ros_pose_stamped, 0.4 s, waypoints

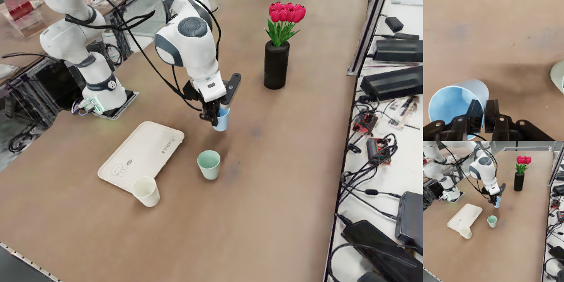R 571 -53 116, 0 15 -99, 0 -99 -15, 3. Camera 889 -612 735, -35 56 -75, 91 41 -12
pose: {position: {x: 0.5707, y: -0.0531, z: 0.1155}, orientation: {x: -0.997, y: -0.002, z: 0.000, w: 0.074}}
gripper: {position: 0.0033}

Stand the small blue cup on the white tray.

pose: {position: {x: 0.4517, y: -0.1224, z: 0.1318}, orientation: {x: -0.997, y: -0.001, z: 0.000, w: 0.073}}
gripper: {position: 0.0001}
